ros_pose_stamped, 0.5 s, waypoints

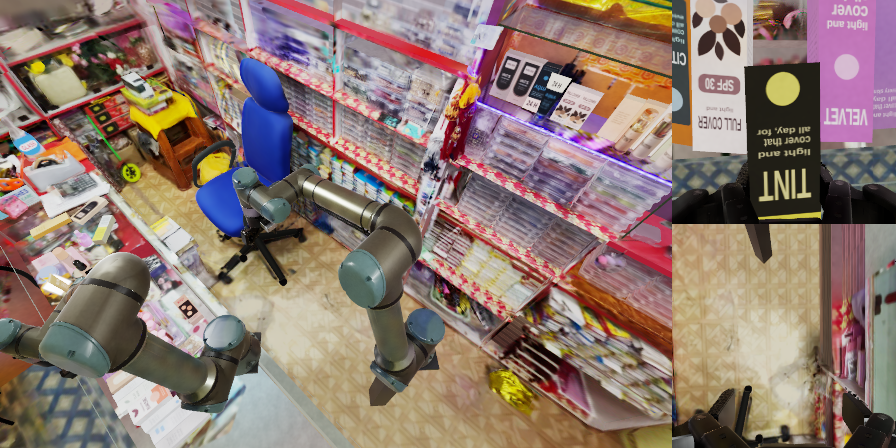R 348 219 198, -3 -4 -100, -69 72 0, 87. L -28 818 46, 0 -1 -100, -74 -68 1, 53. Camera -343 13 1201, 60 -5 -80, -4 -100 3
right_pose: {position: {x: 0.3475, y: 0.2192, z: 0.1980}, orientation: {x: 0.374, y: -0.927, z: 0.010, w: 0.021}}
right_gripper: {position: 0.0872}
left_pose: {position: {x: -0.0276, y: 0.8185, z: 0.0459}, orientation: {x: 0.915, y: -0.403, z: 0.002, w: 0.004}}
left_gripper: {position: 0.0534}

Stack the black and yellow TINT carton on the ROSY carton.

right_pose: {position: {x: 0.3475, y: 0.2192, z: 0.1980}, orientation: {x: 0.374, y: -0.927, z: 0.011, w: 0.021}}
right_gripper: {position: 0.0876}
left_pose: {position: {x: -0.0055, y: 0.7843, z: 0.1590}, orientation: {x: 0.884, y: -0.467, z: 0.002, w: 0.003}}
left_gripper: {position: 0.0526}
